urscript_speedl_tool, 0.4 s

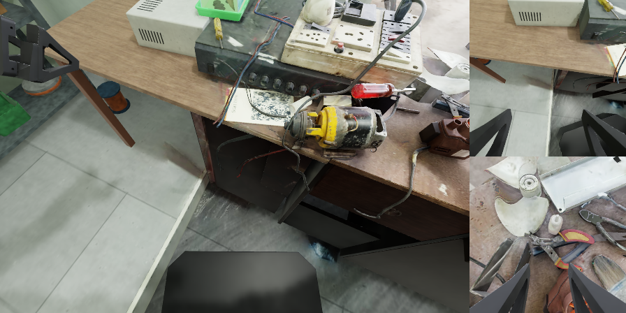R 517 278 343, 41 85 34, 63 0 -78, 43. L -292 209 297, 21 74 64, 95 0 -31, 79. Base. Camera 410, 0 87 49, 100 0 0

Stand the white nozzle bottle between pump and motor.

speedl(in_tool([0.028, 0.009, 0.067, -0.09, 0.00, 0.15]), a=5) # right
rq_move(142) # right
speedl(in_tool([0.000, 0.000, 0.000, 0.00, 0.00, 0.00]), a=5) # left
rq_move(52) # left
set_base([0.000, 0.000, 0.000])
